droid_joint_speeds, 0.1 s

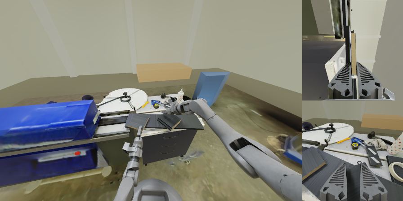R joints -21 -29 -29 -96 48 -62 -11, 701 -99 110, 65 30 -70, 41 -91 0, 54. L joints 73 -3 13 -82 -87 -11 -30, 542 123 51, 100 -4 0, 0 0 100, 21. Base. Camera 55 23 682, 82 2 -57, 3 -100 1

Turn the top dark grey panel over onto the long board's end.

[0.78, 0.12, -0.62, 1.00, -0.29, 0.14, 0.72, 0.50, -0.02, 0.00, -0.01, 0.04, -0.01, 0.00, -0.02, 0.62, 0.000, 0.000, 0.00]
